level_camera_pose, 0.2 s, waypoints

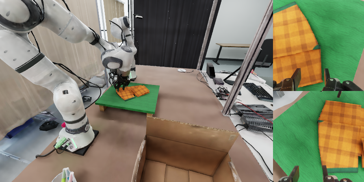R -125 435 802, -19 92 34, 85 -1 53, 44. L -187 462 999, 5 95 -31, -99 1 -14, 44. Camera 649, 0 49 87, 100 0 0
R469609450481592534585499553044 L453616500505595469401501486044

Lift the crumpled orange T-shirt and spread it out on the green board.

R469616456474591532577500563044 L451621496506595469402500482044
